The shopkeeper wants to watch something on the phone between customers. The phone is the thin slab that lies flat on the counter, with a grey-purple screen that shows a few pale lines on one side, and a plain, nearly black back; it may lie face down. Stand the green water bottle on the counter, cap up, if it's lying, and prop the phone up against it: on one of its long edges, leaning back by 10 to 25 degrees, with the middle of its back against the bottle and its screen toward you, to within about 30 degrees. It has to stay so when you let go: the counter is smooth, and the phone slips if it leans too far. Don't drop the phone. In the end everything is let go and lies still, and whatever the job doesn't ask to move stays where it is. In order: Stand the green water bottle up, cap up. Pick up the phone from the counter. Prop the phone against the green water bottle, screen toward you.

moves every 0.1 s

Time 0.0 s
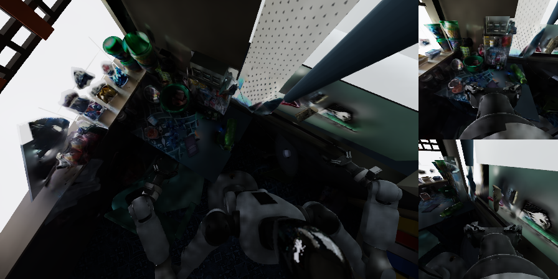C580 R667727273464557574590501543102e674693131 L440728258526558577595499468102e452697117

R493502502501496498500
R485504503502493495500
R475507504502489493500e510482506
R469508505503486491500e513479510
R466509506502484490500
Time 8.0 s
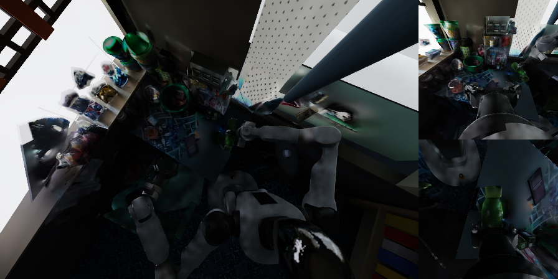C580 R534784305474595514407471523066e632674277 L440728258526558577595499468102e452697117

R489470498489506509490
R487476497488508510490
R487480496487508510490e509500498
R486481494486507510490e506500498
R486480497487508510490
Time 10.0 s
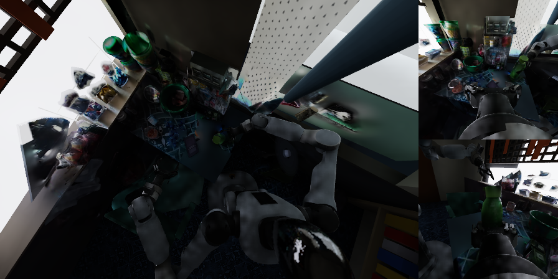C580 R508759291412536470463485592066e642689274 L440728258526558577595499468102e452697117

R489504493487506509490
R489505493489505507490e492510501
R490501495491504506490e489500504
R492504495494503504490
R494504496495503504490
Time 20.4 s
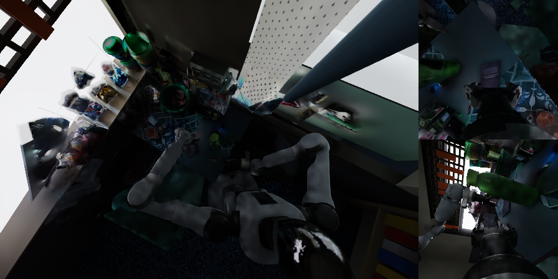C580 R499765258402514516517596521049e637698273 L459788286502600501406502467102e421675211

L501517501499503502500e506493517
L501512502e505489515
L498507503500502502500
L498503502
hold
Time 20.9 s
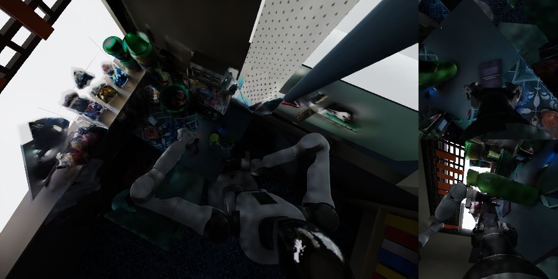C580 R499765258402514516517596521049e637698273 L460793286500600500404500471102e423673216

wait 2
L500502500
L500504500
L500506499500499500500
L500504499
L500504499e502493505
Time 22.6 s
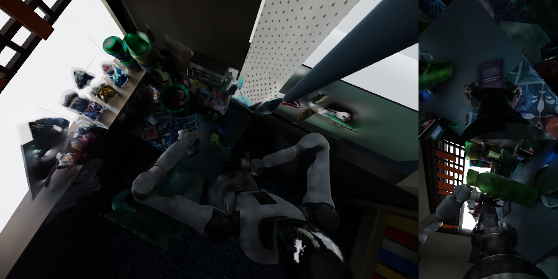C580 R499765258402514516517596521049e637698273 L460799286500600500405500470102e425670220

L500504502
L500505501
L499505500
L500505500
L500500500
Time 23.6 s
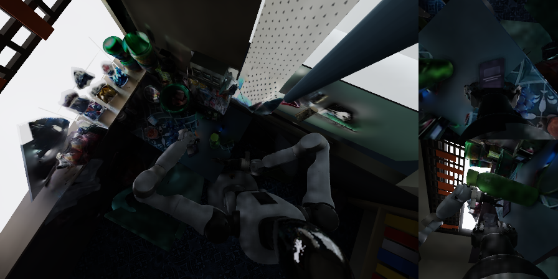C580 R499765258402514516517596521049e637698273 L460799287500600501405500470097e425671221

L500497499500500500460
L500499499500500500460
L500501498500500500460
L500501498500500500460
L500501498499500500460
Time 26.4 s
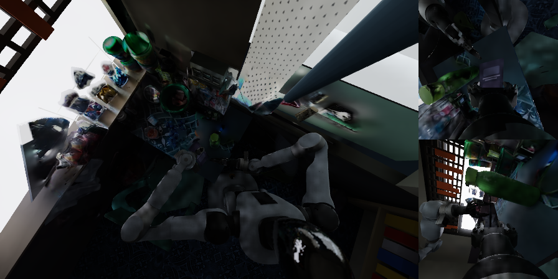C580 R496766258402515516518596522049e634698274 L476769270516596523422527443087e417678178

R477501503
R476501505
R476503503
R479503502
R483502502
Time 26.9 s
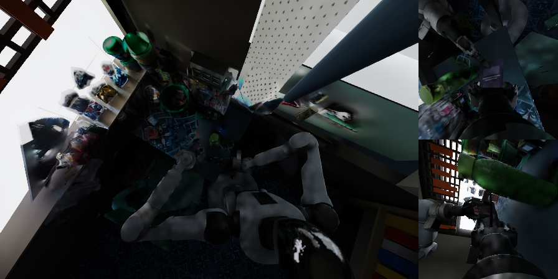C580 R485767260402516515519596522049e623699276 L476769270516596523422527443087e417678178

R489501502
R492500501
R496500500500500500460
R499499500500500500460
R500499500500500500463
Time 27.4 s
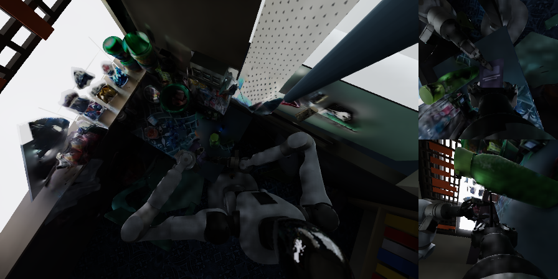C580 R482767260402516515519596522014e620699276 L476769270516596523422527443087e417678178

R500499500500500500482
R501501500500500500491
R501501500500500500491
R501501500500500500491
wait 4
L499500500499500500516
L499500500500500500516
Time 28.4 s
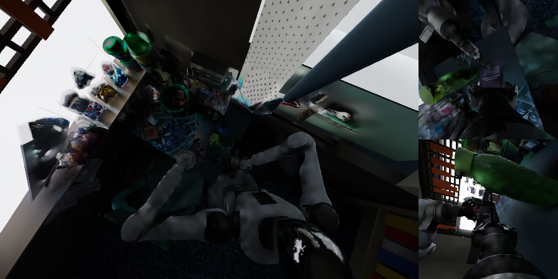C580 R483768260402516515519596522010e620699276 L476769270517596523422527443092e417678178

L499500500500500500514
R498496501 L500501498499500500506
R498496501
R499497501
R499498500
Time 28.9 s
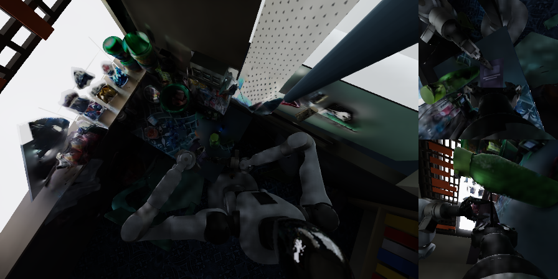C580 R483768260402516515519596522010e620699276 L477769270517596522422527443101e417679178

R499498500 L497489497
L495477494
R503499501503497498491 L492463495
R507501501506495497491 L489456493
R512504502510492495491e513487502 L483460496
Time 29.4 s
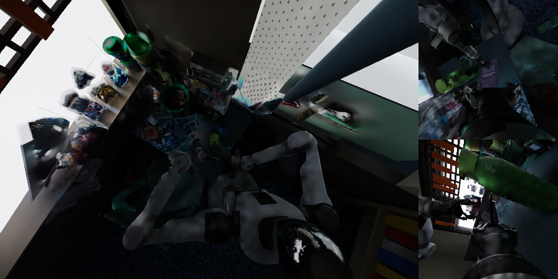C580 R484767260402517511520594529010e620695277 L472755266517596521422526443101e418683171

R516506501512489493491e515483502 L480468498
R518504507512490494491 L480476499
R517503506513489494491 L481480501
R518506504513488493491 L484486501
R517505505514488493491 L487489501e501495494
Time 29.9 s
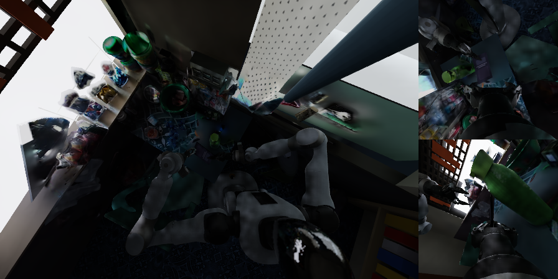C580 R492769262404528495521582554010e624682278 L463744265517596522422526443101e419687166

R517505504514488493491 L491492500e500492495
R517505504513488493491e504477500 L494495500
R517505504513488493491e507482499 L498498500
R516504508513490493491 L499500500
R516503508513490493491
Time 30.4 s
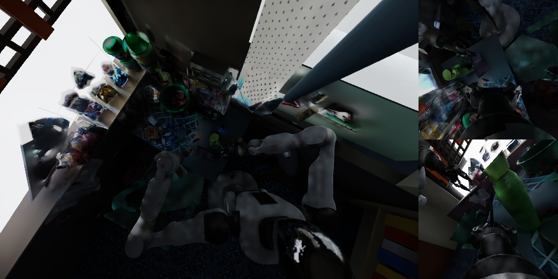C580 R500771262410540484516566574010e624671279 L461742265516596522422527443101e419685165

R517505506513489493491e506484498
R517506505513488493491e510489497 Le500492497
R516503508513490494491 Le500490497
R516504511514489494491
R518508510513488493491e504491498
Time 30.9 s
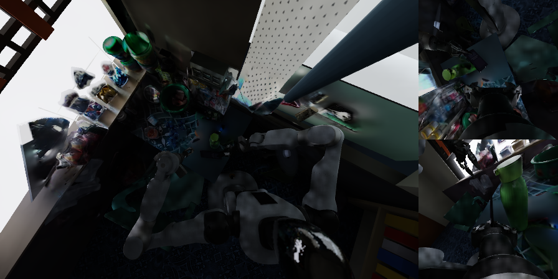C580 R510774265422557475502542591010e624661277 L461743265517596522422527443101e419683165

R516513514511490494491e509502499
R512512521509494497491
R510513518508495497491
R510513515507495496491
R507510511505496497491e509512501 Le500491498
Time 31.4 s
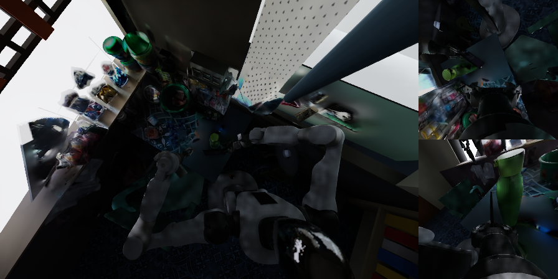C580 R516780272430567475492528596010e625661277 L461742265517596522422527443101e419682164

R507509511504497498491e515517501 Le500491498
R503505509
R502504506501499500491
R501502503
R500501501e505506500
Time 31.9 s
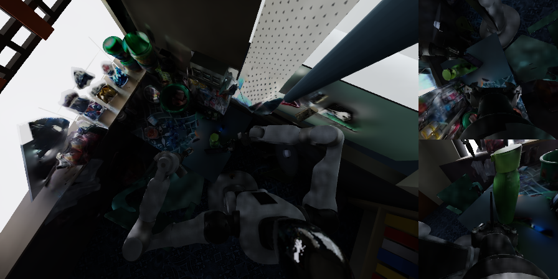C580 R517782275431568475490525596010e628665277 L461742265516596522422526443101e419681164

Re505506500
hold
hold
hold
hold
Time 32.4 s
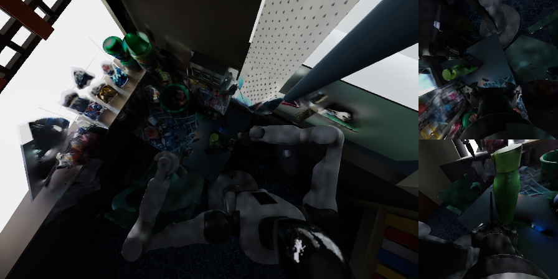C580 R517782275431568475490525596010e629666277 L461742265516596522422526443101e419680164

hold
hold
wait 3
R500502502
R499503503
R499504504
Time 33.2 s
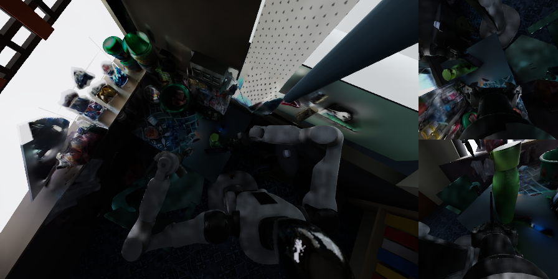C580 R517783275431568475491525596010e629667277 L461742265516596522422526443101e419680164

R499503503e505510500
R499503503e506512500
R498502504
R499504503
R500505501
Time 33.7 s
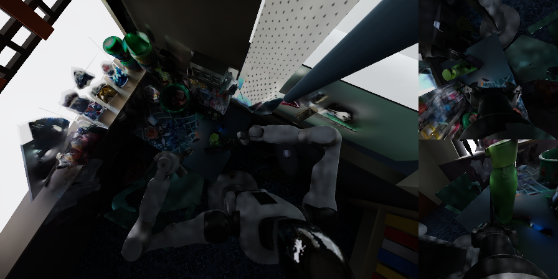C580 R517785277431568475491525596010e631671277 L461742265516596522422526443101e419680164

R500505500
R500503500
R500503499e503507500
R500504499e503508500
R499503500
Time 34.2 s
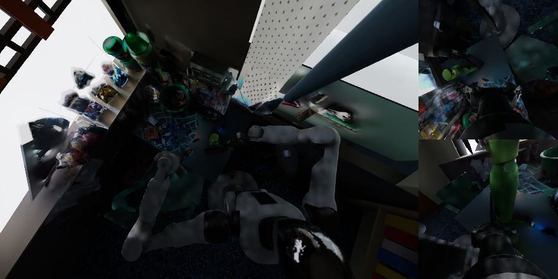C580 R517786276431568475490525596010e631673277 L461742265516596522422526443101e419680164

R500504501
R500500500
hold
hold
hold
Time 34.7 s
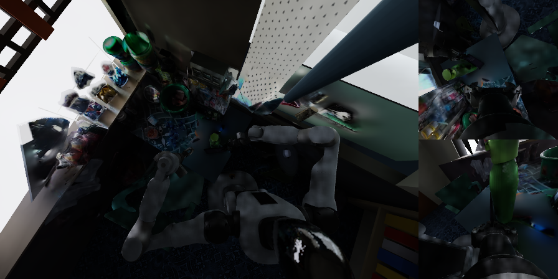C580 R517786276431568475490525596010e631673277 L461742265516596522422526443101e419680164

R500500500500500500521
R500500500500500500521
R500500500500500500517
R500501500500500500505
hold
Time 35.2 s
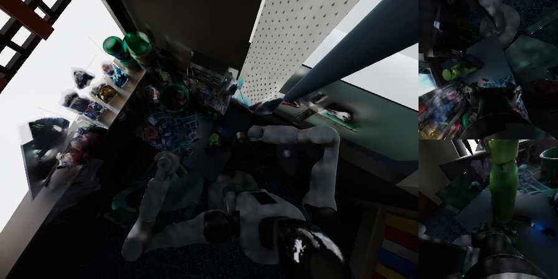C580 R517786276431568475490525596029e632672277 L461742265516596522422526443101e419680164

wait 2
R510491504
R520480508
R526470511
R525466510
R519464506
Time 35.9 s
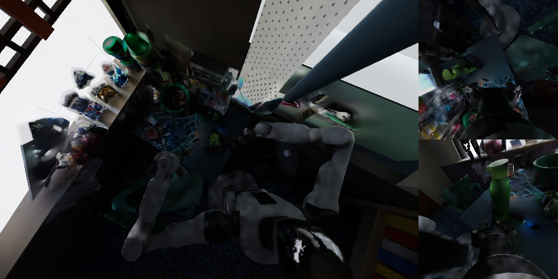C580 R526774280431568475490525596029e640664274 L461742265516596522422526443101e419680164

R513464505e522481489
R506479501e514492493
R501492501
R501499498
hold
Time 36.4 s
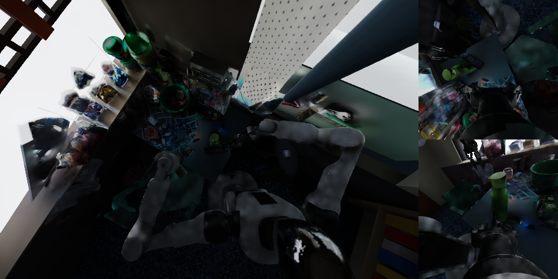C580 R528767281431568475490525596029e644660272 L461742265516596522422526443101e419680164

hold
hold
hold
hold
hold
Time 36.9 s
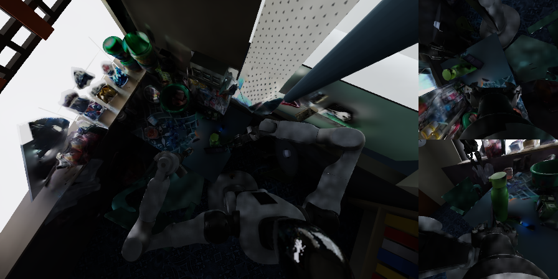C580 R528767281431568475490525596029e645660272 L461742265516596522422526443101e419680164

hold
hold
hold
hold
hold
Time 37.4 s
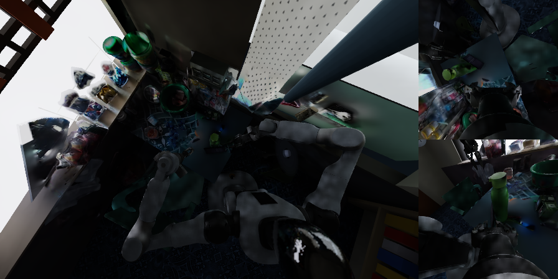C580 R528767281431568475490525596029e645660272 L461742265516596522422526443101e419680164

hold
hold
hold
hold
hold
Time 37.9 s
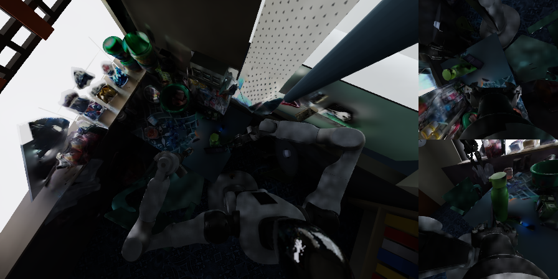C580 R528767281431568475490525596029e645660272 L461742265516596522422526443101e419680164

done
